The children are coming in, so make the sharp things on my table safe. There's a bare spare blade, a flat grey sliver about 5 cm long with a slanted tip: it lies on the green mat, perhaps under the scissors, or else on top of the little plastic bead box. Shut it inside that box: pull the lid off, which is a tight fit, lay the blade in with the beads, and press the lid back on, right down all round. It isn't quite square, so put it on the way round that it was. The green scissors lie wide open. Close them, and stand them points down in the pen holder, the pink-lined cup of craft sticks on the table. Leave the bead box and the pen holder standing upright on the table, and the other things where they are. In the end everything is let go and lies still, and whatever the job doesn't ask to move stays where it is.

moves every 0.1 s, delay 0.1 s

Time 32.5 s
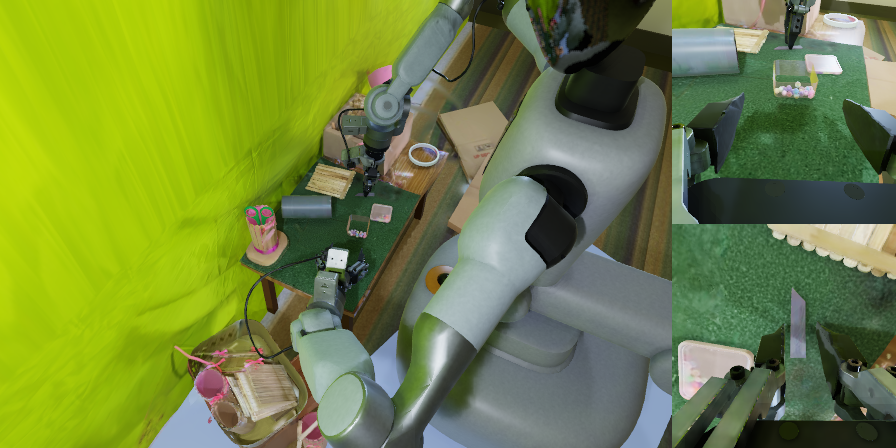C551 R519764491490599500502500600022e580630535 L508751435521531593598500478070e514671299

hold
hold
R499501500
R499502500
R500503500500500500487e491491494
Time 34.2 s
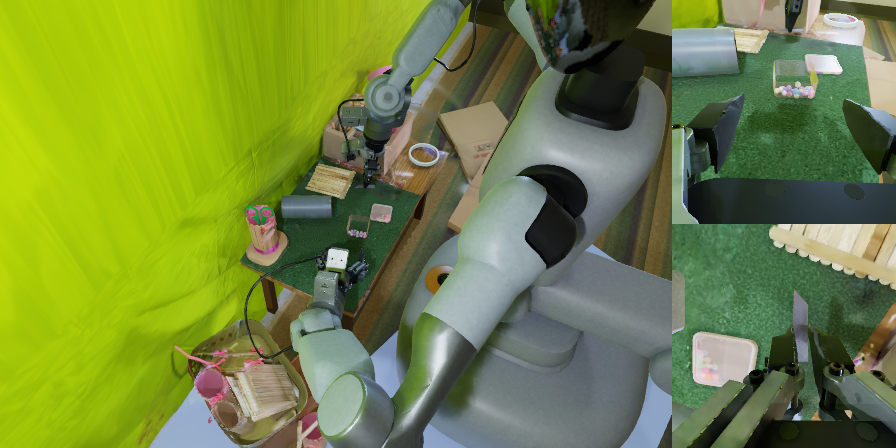C551 R519758492490599501501499600010e579621532 L508751435521531593598500478070e514671299

hold
hold
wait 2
R499495495499496500500
R498490490499492499500
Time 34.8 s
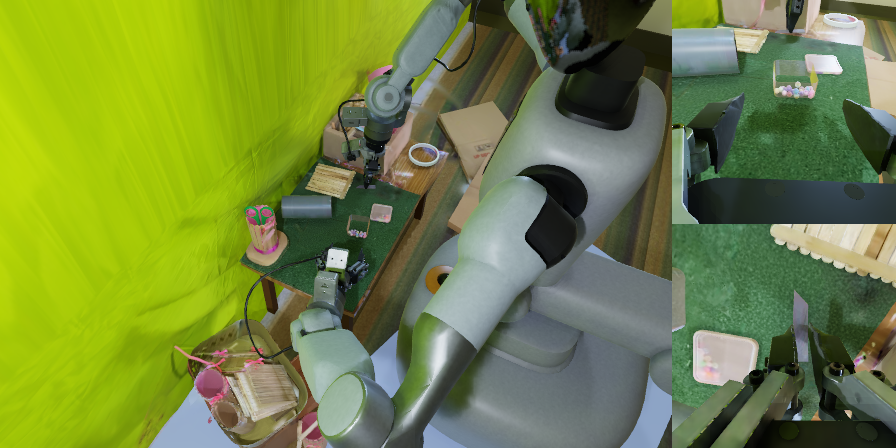C551 R519758491490599500499500600010e578619531 L508751435521531593598500478070e514671299

R494489478500487500500e483483486
R491490468500482501500e474481479
R496494479501488500500
R497497480501489499500
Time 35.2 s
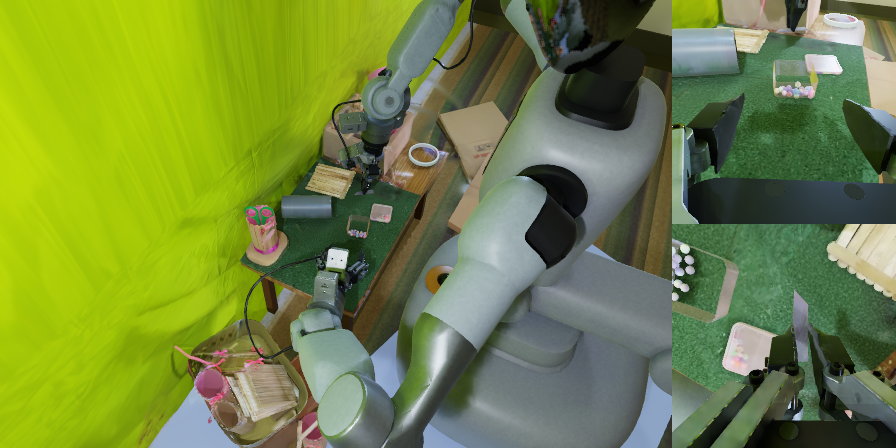C551 R517754481490599497481501598010e572615526 L508751435521531593598500478070e514671299

R494498472500484499500
R494498477499489500500e477484477
R495500481500491501500e477482474
R495500483502488501500
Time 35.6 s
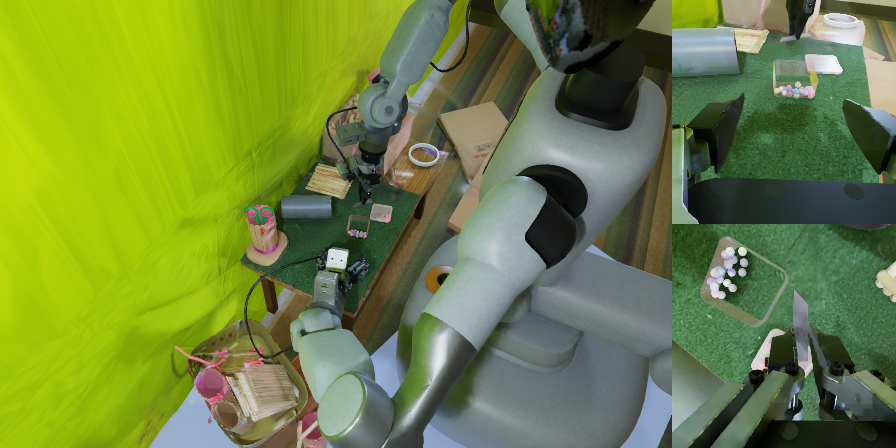C551 R516754472491599495466501594010e566612521 L508751435521531593598500478070e514671299

R496500478500488500500
R497499487500493500500
R496500490500495500500e488491483
R496501489500494500500e487490481
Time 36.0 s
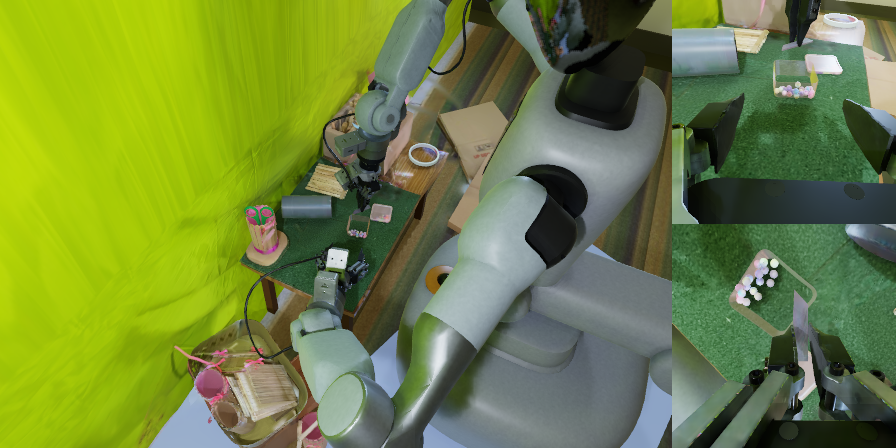C551 R515754465492599494453501588010e560609514 L508751435521531593598500478070e514671299

R495500492501494500500
R496500494500496500500
R496500494500496501500
R497500493500496501500
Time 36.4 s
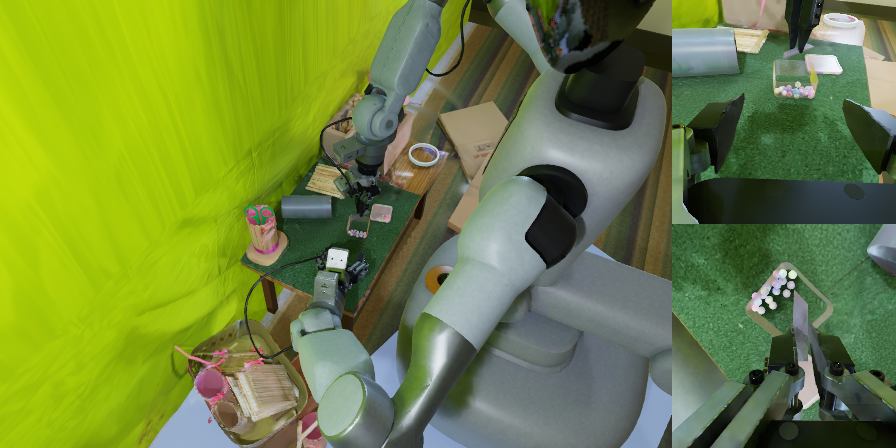C551 R514754462492600494447501585010e556608510 L508751435521531593598500478070e514671299

R498500491500496500500
R498500491500496500500e494498491
R497500494
R497500500
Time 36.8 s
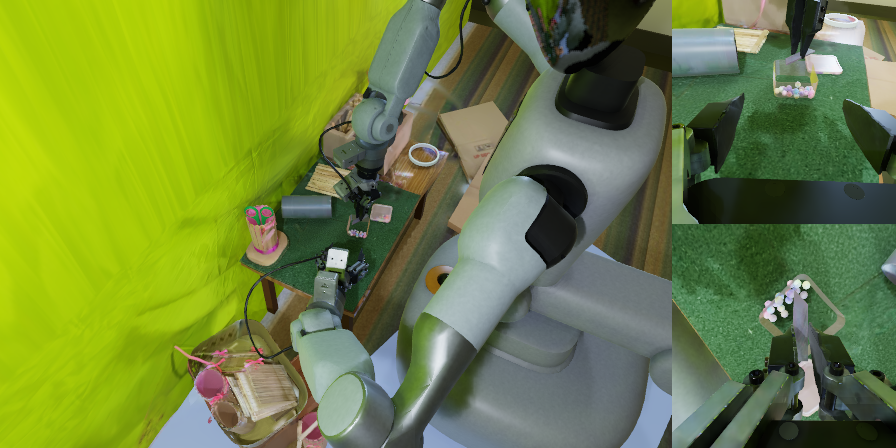C551 R514755458492599493442501582010e555608508 L508751435521531593598500478070e514671299

R497499502
R498499501
R498499501
R498499501
R498499501
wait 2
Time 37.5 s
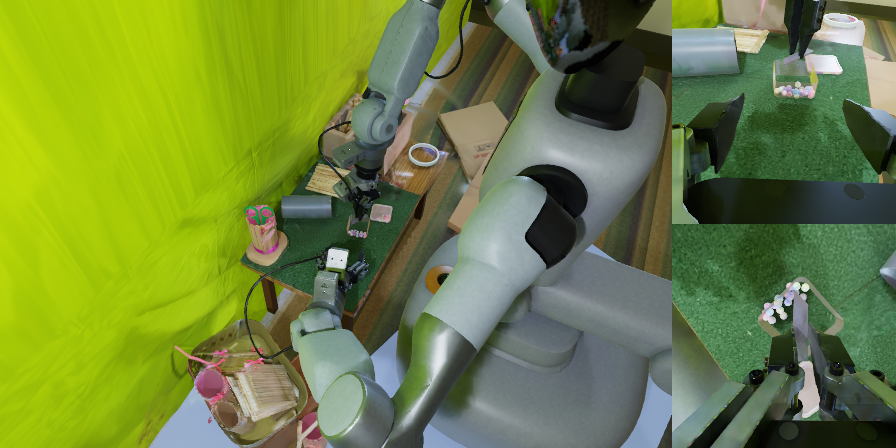C551 R514754459492599494442501582010e554608507 L508751435521531593598500478070e514671299

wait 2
R500508501500498500500
R500515501500496500500
R502520501
R502520500
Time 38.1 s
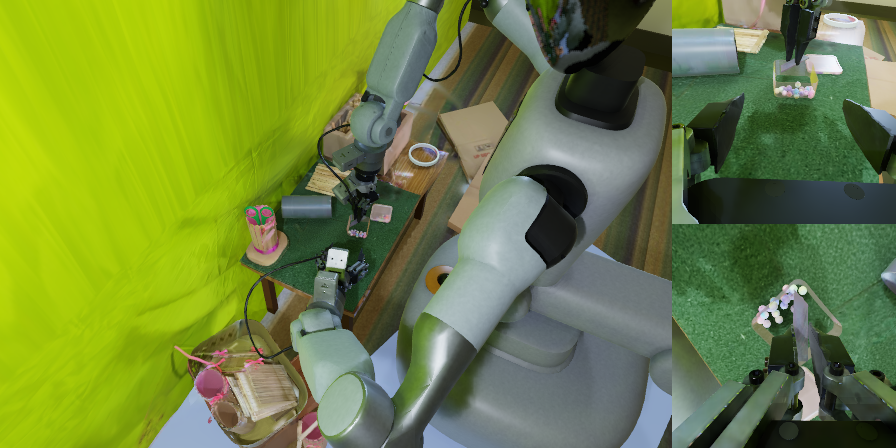C551 R513759459492599493440500580010e553610507 L508751435521531593598500478070e514671299

R502518500
R502515500
R501508500500500500510e499511505
R501502500500500500510e502507506
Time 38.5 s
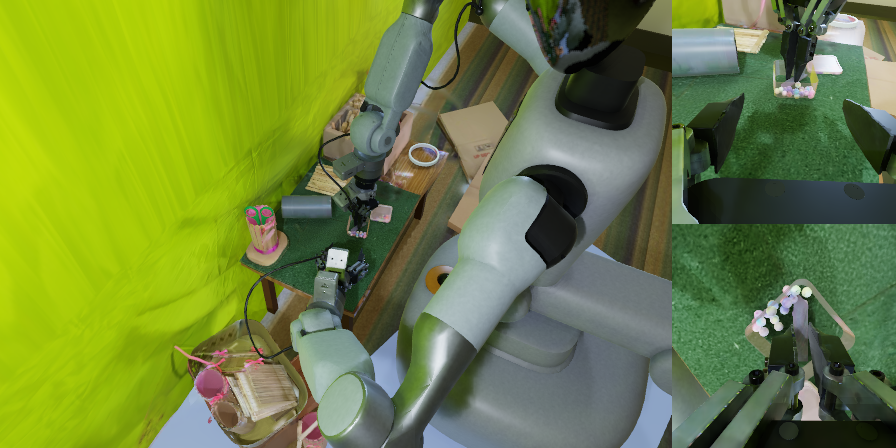C551 R513764459492599494439500580012e551614507 L508751435521531593598500478070e514671299

R500500499500500500508
hold
R502488498
R502476498
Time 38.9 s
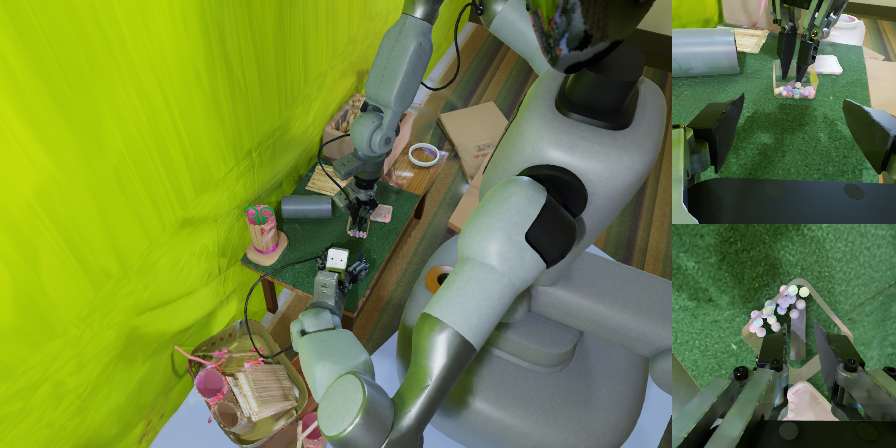C551 R514763459492600494440500580020e553614509 L508751435521531593598500478070e514671299

R503471502500505500505
R508474505500510501505
R512485508500513501511
R515494507499516501509
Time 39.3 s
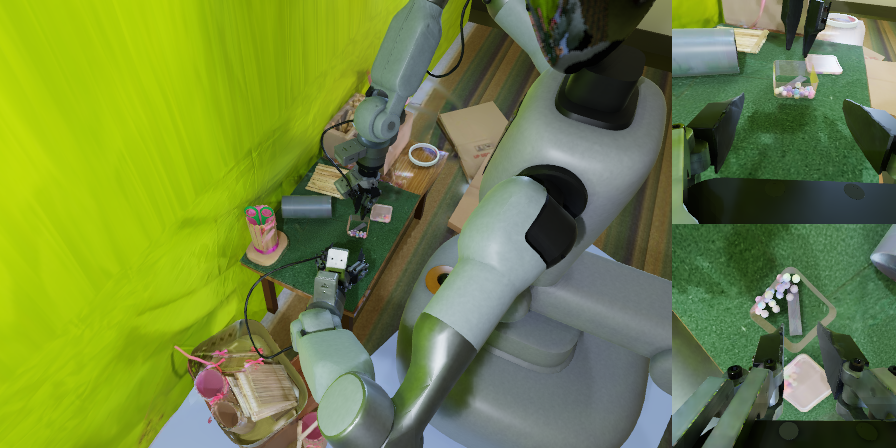C551 R515753461490599495451500587026e558608511 L508751435521531593598500478070e514671299

R516498509499517501514
R517498510500517501510
R516500510500517501514
R517502509500516501510
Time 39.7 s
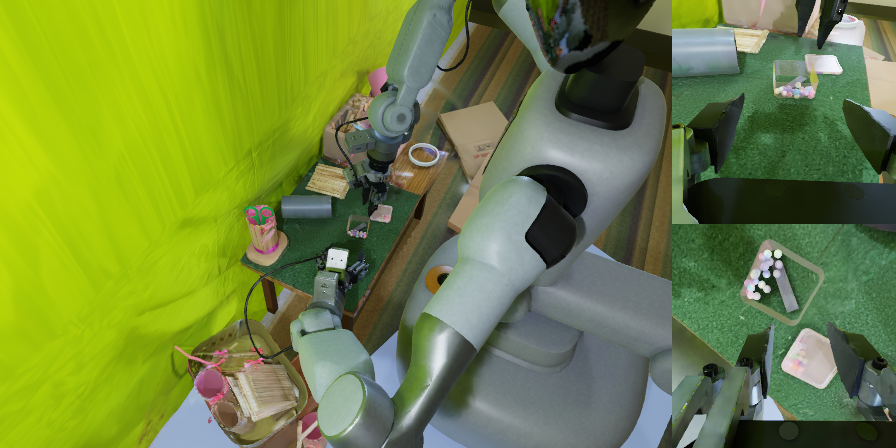C551 R520752466487599497475499597041e563607516 L508751435521531593598500478070e514671299

R517504509500516501515
R518506509499517501511e514513518
R517507508499516500515e514516519
R515506505499513500511
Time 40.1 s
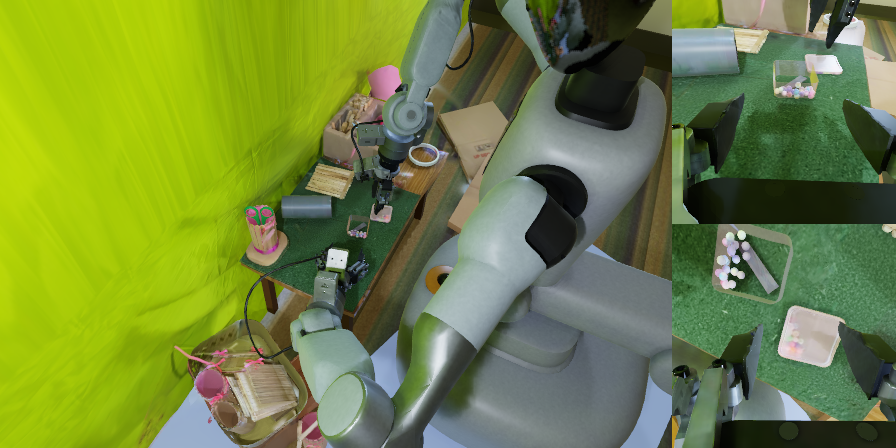C551 R526754471485599501499499600058e567610521 L508751435521531593598500478070e514671299

R511505502499510501507
R508503501499506500500
R508503502500505499509e507511509
R507503503500506500509e509513511
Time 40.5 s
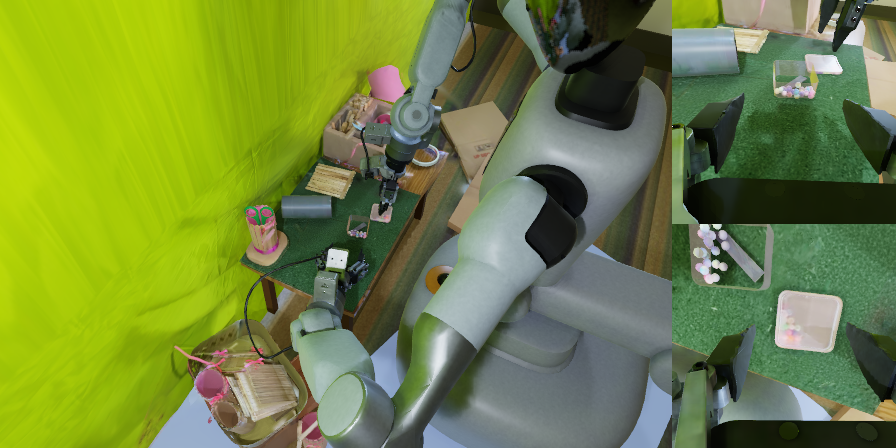C551 R528755473484599503510499599066e570614525 L508751435521531593598500478070e514671299

R508504501499507500507
R508504501499506500500
R507503502499506500500
R507502501500504500500e509512509
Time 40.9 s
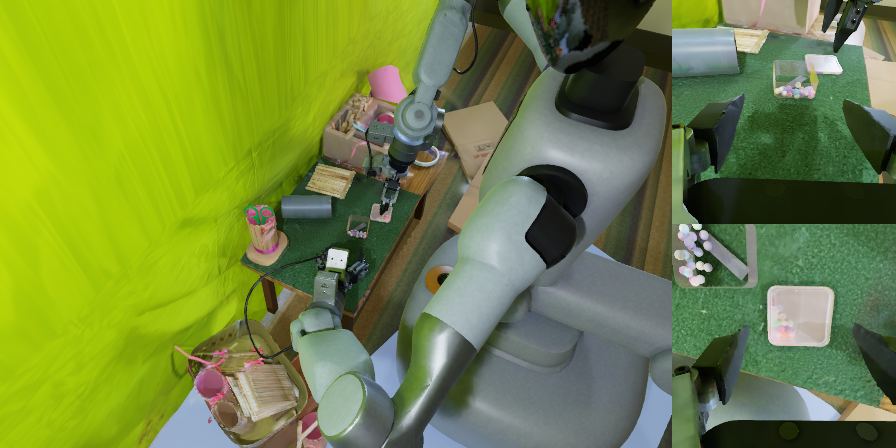C551 R530756474483599503520500598073e572617528 L508751435521531593598500478070e514671299

R504502500e507511508
R502501496
R501500498
hold
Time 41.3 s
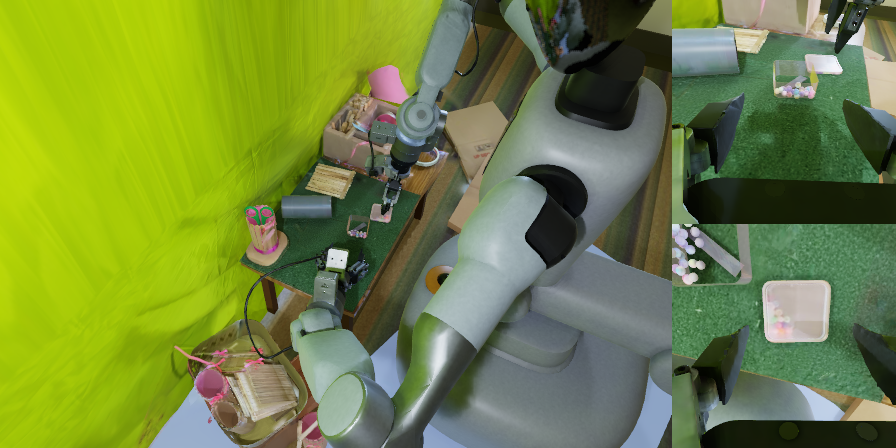C551 R531757474483598504521500598073e574620530 L508751435521531593598500478070e514671299

R502500499
hold
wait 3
R500503500
R499506500
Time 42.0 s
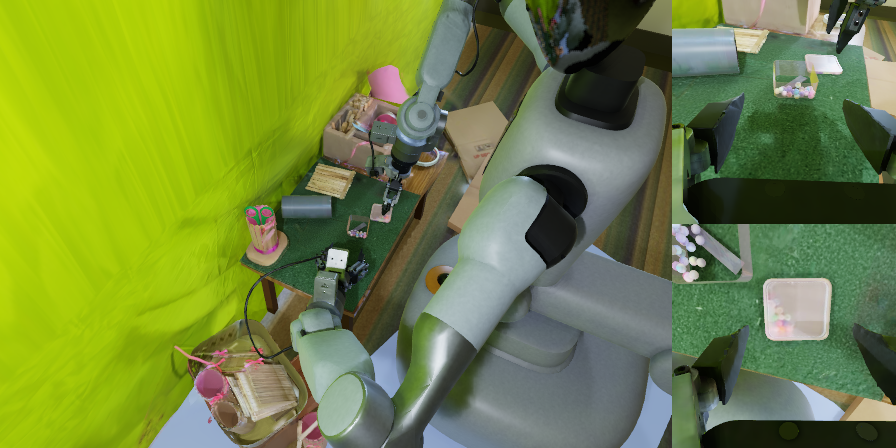C551 R532757474483599504521500598073e574620530 L508751435521531593598500478070e514671299

R498508501
R498508501e502512504
R499508501e503513505
R499507501
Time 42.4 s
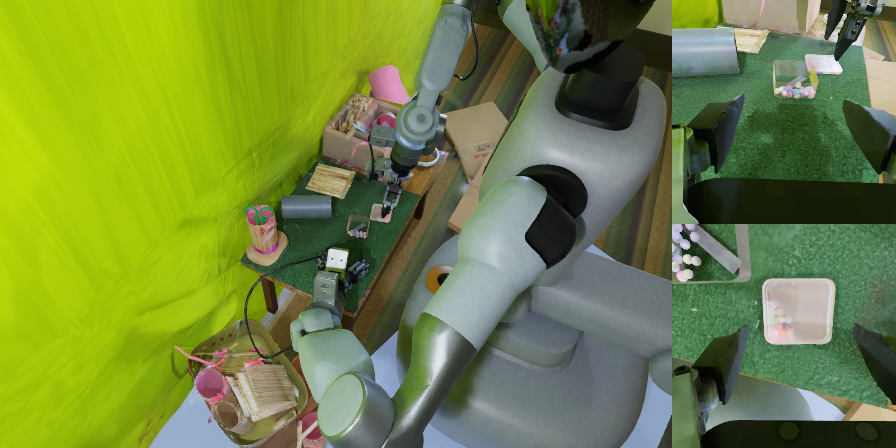C551 R532760473483599503521500598073e573623530 L508751435521531593598500478070e514671299

R498506501
R497507501
R498508501499499500500
R498508502e502510503
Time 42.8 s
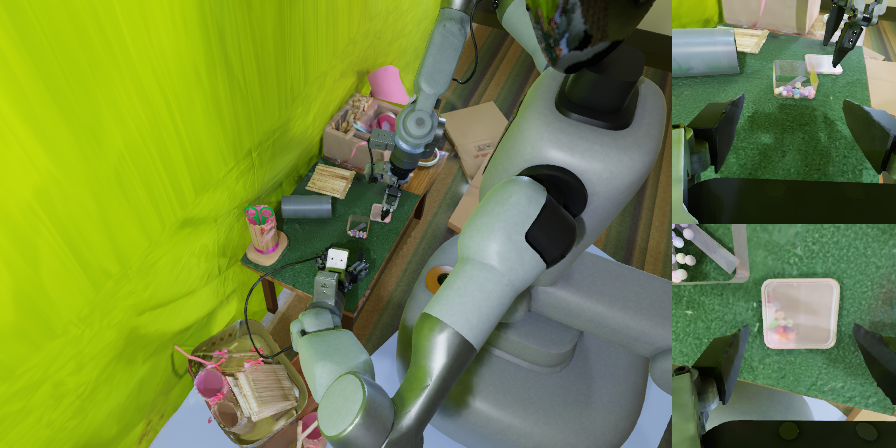C551 R531763473483599503520501598073e573626531 L508751435521531593598500478070e514671299

R499508503e501511503
R498507501
R498504501
R498502500
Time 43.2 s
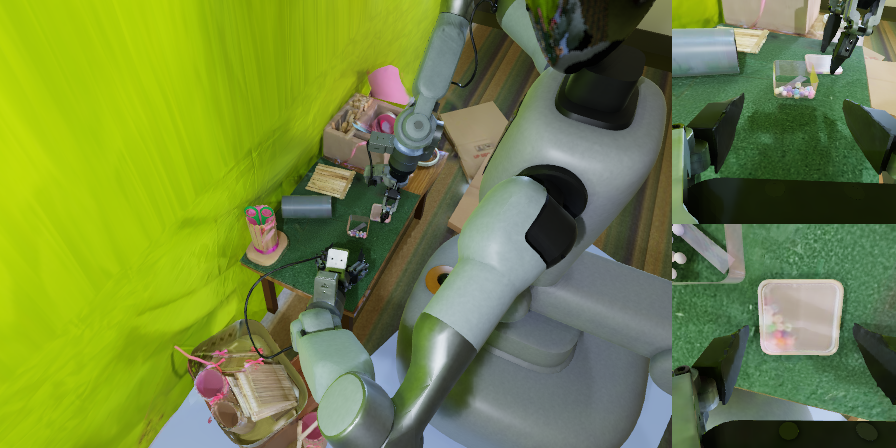C551 R531765474484599502520501598073e573629531 L508751435521531593598500478070e514671299

R498502500
R498502501
R498502501
R499502501
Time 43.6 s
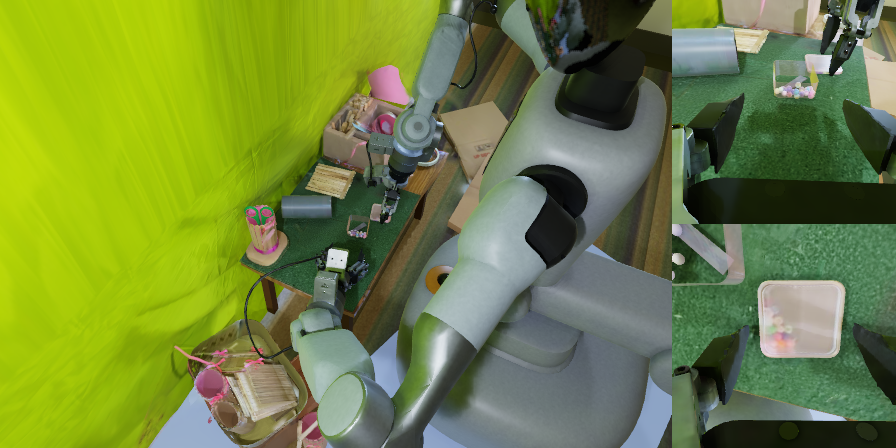C551 R531766474484599502520501598073e573629531 L508751435521531593598500478070e514671299

R499502500
R500500500
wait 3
R500500500500500500494
R500499500500500500494
R500499500500500500489
R500500500500500500489
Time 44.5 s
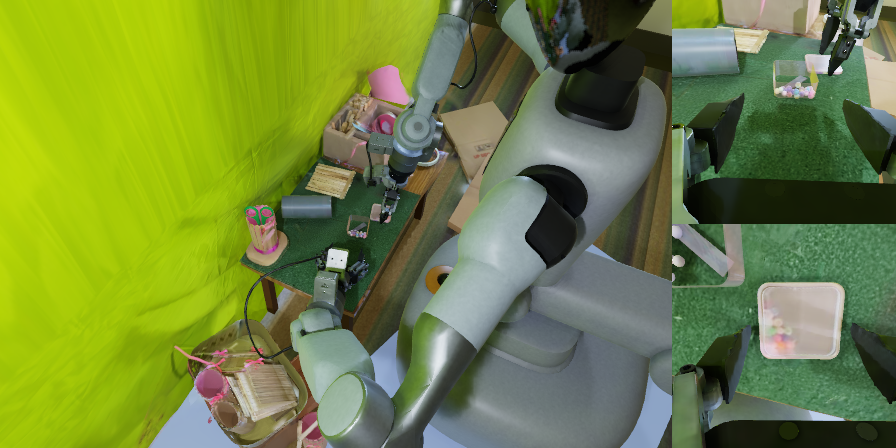C551 R530765474483599503520501598068e573629531 L508751435521531593598500478070e514671299

R500500500500500500489
R500500499499500500489
R501501499499500500489
R501500498500500500489
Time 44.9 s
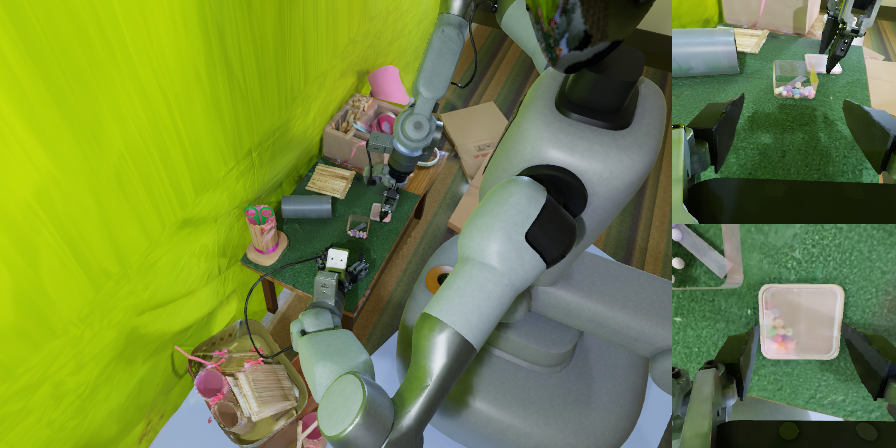C551 R530765474483599503520501598058e574629531 L508751435521531593598500478070e514671299

R501493498500500500494
R501487499500500499494
R497476500500499500494
R495469499500499501504e518489507
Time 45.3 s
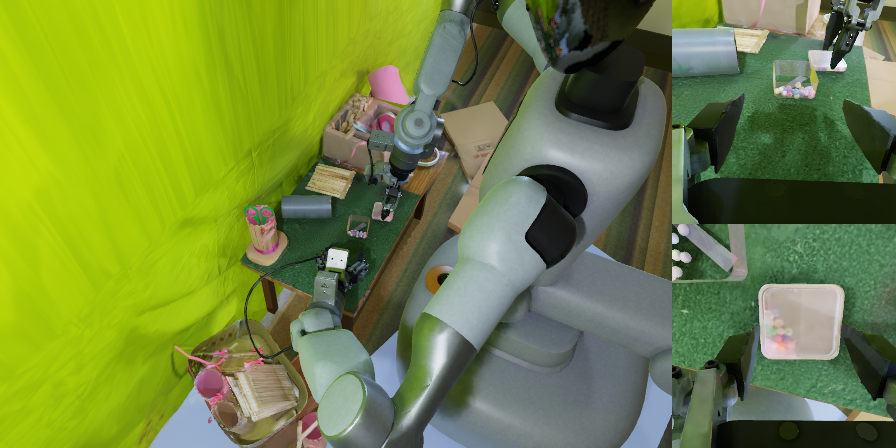C551 R531762474484599502520501598058e575627532 L508751435521531593598500478070e514671299

R492472496e513495506
R489479492
R491488495
R495495499
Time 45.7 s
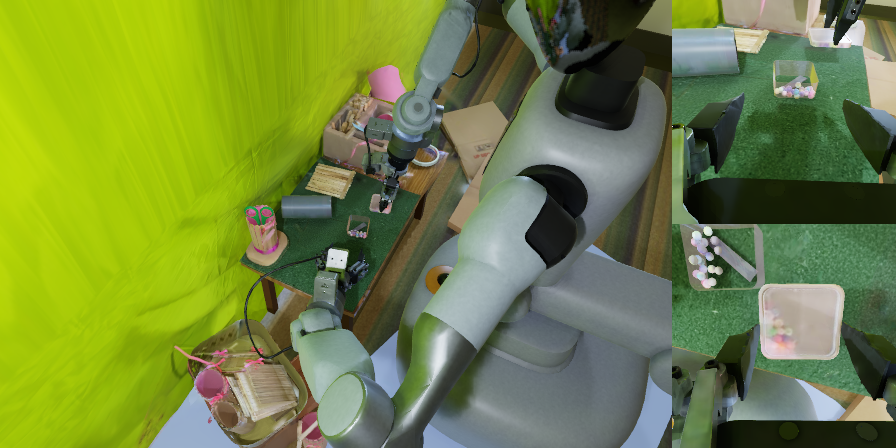C551 R529753472484599502520501598058e578624533 L508751435521531593598500478070e514671299

R499499501
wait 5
R488499490500500500490
R476500481
R479501485
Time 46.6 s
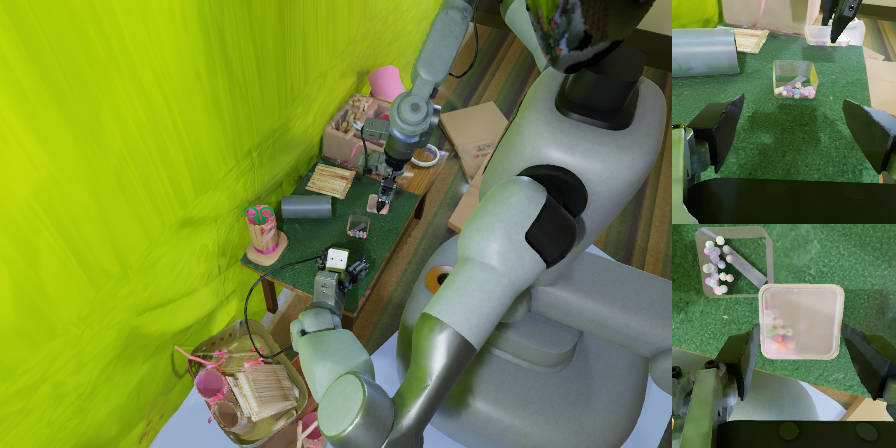C551 R526752469484599502519501598058e575624531 L508751435521531593598500478070e514671299

R480501486e487520496
R476502481e484526495
R481501483
R487501490
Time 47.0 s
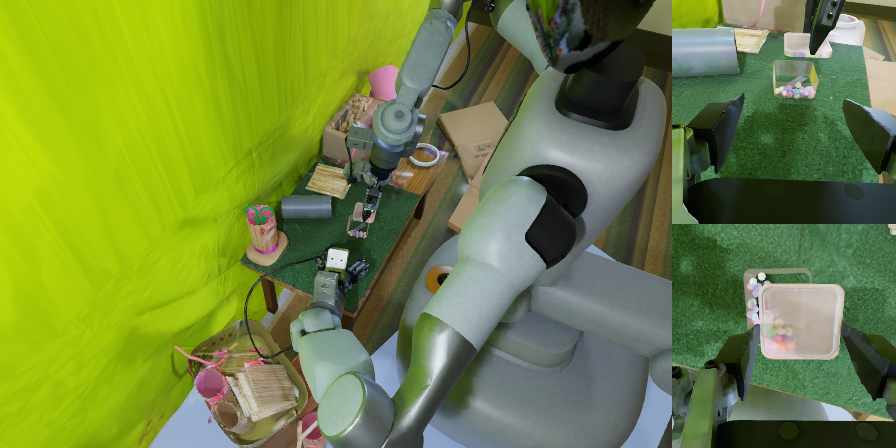C551 R517752462483599502519501598058e568630528 L508751435521531593598500478070e514671299

R489502492
R492504494e497520501
R497507499e504523505
R501510499
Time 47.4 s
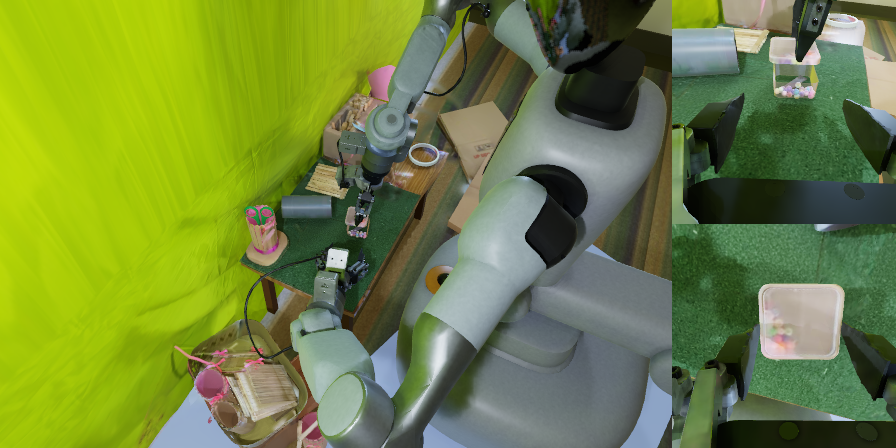C551 R514753460483599503519501598058e565634527 L508751435521531593598500478070e514671299

R500510500
R500509500
R501509500e504517503
R501508500e505519504
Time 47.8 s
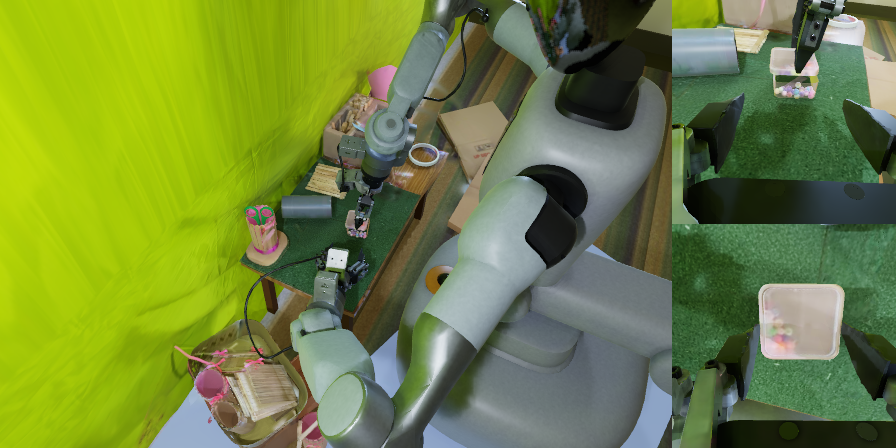C551 R513756460483599503519501598058e566639528 L508751435521531593598500478070e514671299

R501508500
R501507500
R501507500
R502507500
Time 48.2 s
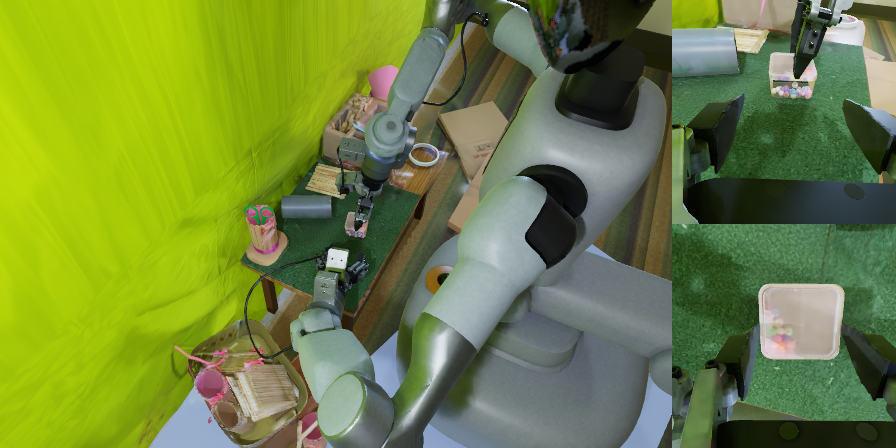C551 R513757459483598502519501598058e566643528 L508751435521531593598500478070e514671299

R502505501e502509502
R501501501500500500515e504508503
R501500500500500500515
R501500500500500500512
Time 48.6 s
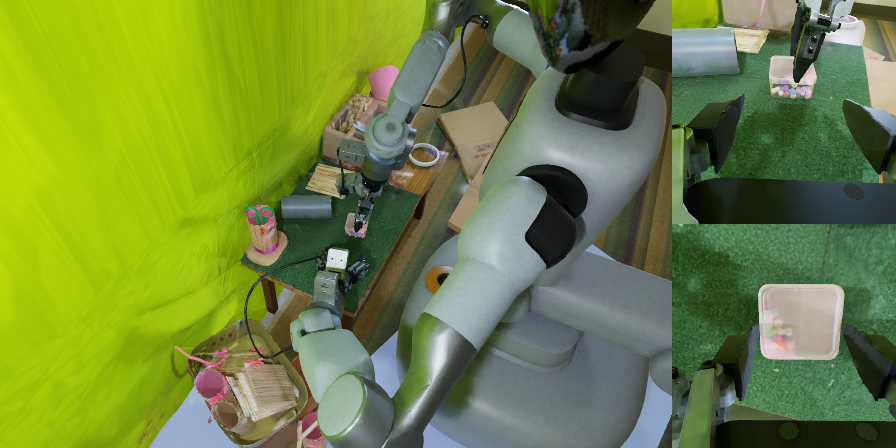C551 R513758460483599503519501598064e567644529 L508751435521531593598500478070e514671299

R501500499500500499505
R502494500
R501487500
R501476500e511498507
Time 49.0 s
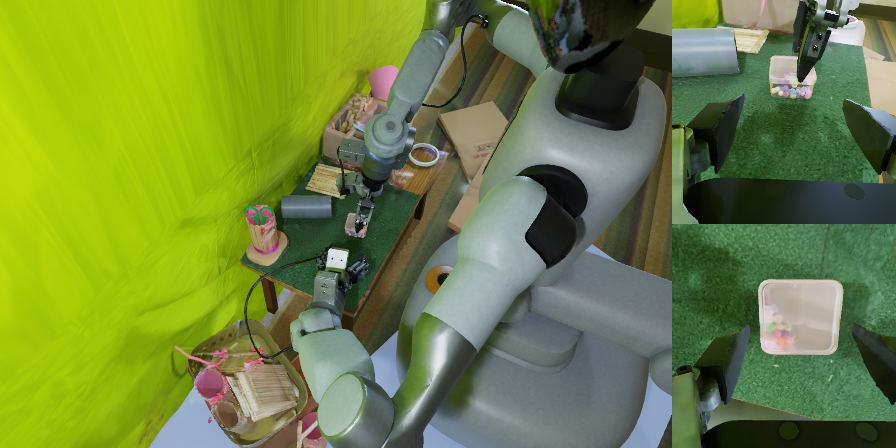C551 R514756460484599503519500598072e568644529 L508751435521531593598500478070e514671299

R503470499e514498509
R504466497
R505463497
R501476499
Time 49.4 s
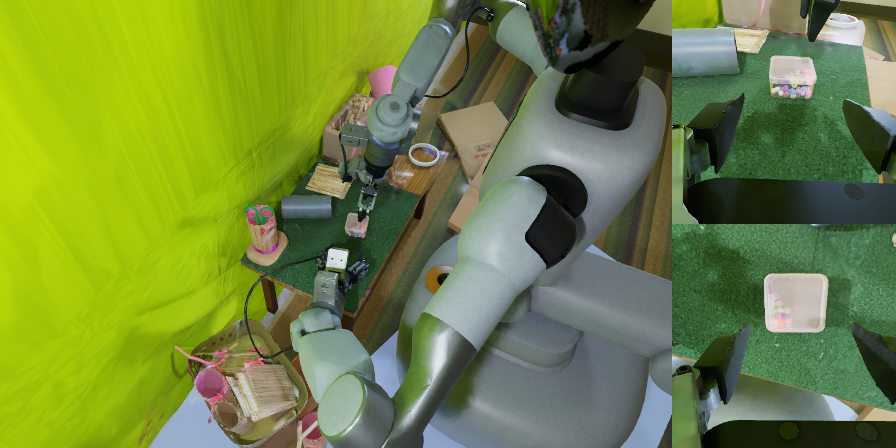C551 R516743459485599503519500598072e571641531 L508751435521531593598500478070e514671299

R500492499e505501503
Re503505502
R501502499
R501501500
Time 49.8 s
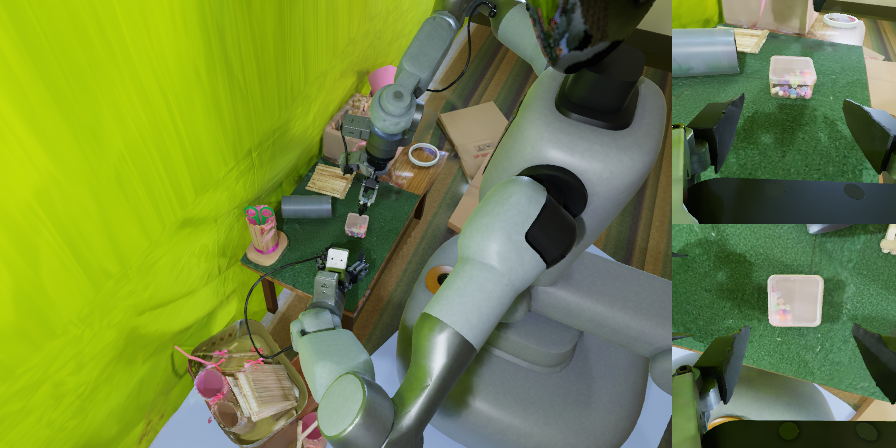C551 R516740459484599503519500598072e572640532 L508751435521531593598500478070e514671299

hold
hold
hold
hold
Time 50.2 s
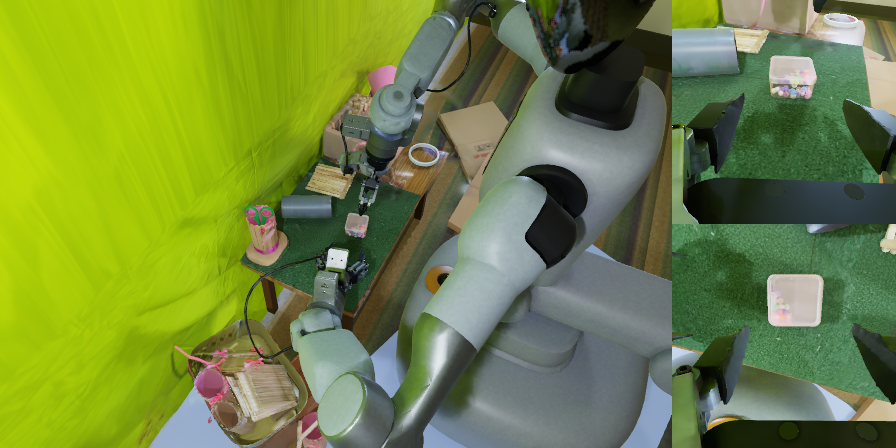C551 R516741459484599503519500598072e572640532 L508751435521531593598500478070e514671299

hold
hold
hold
hold
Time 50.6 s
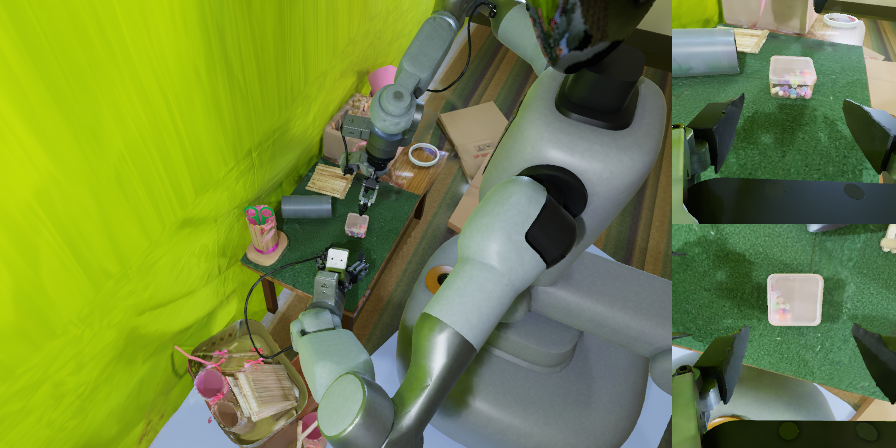C551 R516741459484599503519500598072e572640532 L508751435521531593598500478070e514671299

hold
hold
hold
hold
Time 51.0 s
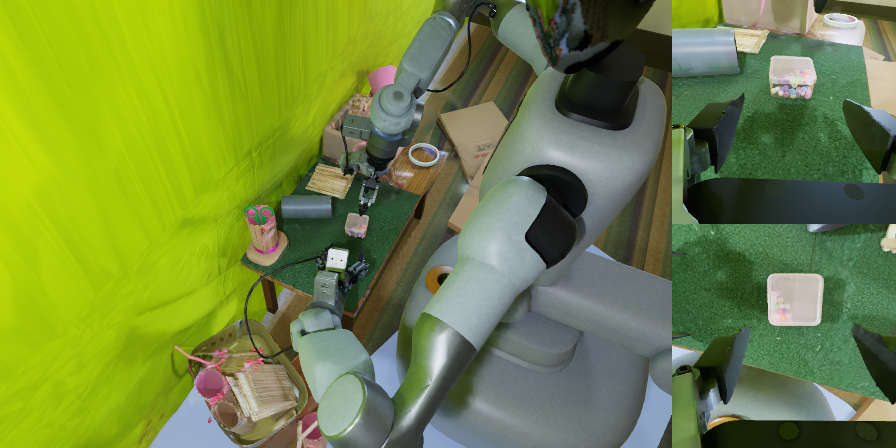C551 R516741459484599503519500598072e572640532 L508751435521531593598500478070e514671299

done
